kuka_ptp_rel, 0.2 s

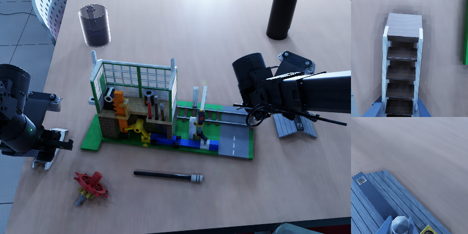R joints 18 130 90 -13 52 46, 541 -263 45, 60 -63 -50, -72 -69 1, 14. L joints -3 107 70 -32 2 10, 409 282 22, 33 -7 -94, -21 -98 -1, 30. Camera -55 22 601, 70 -2 -72, -3 -100 0

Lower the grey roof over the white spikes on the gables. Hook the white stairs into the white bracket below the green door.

R: PTP_REL {A1 0.03, A2 -1.21, A3 0.64, A4 -1.84, A5 0.02, A6 0.05}
R: GRIP(0.0)
L: PTP_REL {A1 -0.02, A2 -0.93, A3 1.39, A4 -2.43, A5 -0.02, A6 -0.05}
L: GRIP(0.0)
